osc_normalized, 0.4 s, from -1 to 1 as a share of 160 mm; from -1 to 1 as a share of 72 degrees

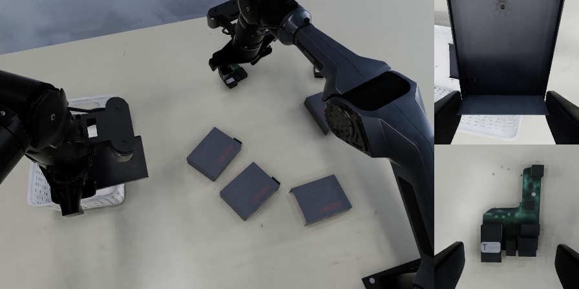R 545 -153 52, 24 7 -97, 29 -96 0, 76. L 307 170 173, 17 4 -99, -99 -1 -17, 69. Camera 66 21 620, 45 -12 -88, -25 -97 0

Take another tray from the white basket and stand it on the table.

[-0.008, 0.011, -0.002, 0.006, -0.020, 0.007, -0.52, -0.448, -0.360, -0.367, 0.043, 0.113, 0.136, -0.17]
